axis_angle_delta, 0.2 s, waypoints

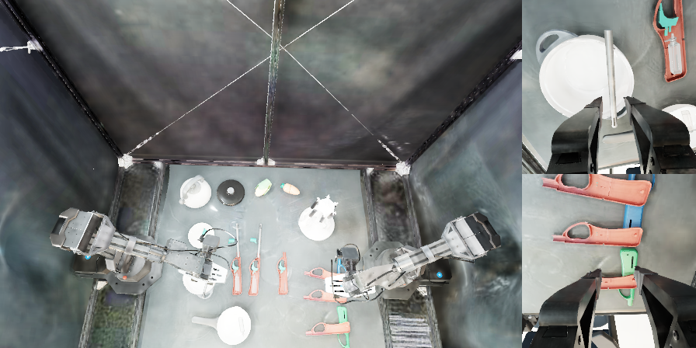R -91 -250 132, 0 0 -100, 1 -100 0, 31. L -52 197 100, -1 -1 -100, -20 -98 1, 21. Camera -206 45 1264, 42 -2 -91, 2 -100 3

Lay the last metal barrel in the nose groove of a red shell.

right rotation: -0.89 -0.36 0.29 0.1; gripper: 3.1
left position: -0.1 0.1 -1.9; rotation: 0.95 0.00 0.31 0.5; gripper: 2.1
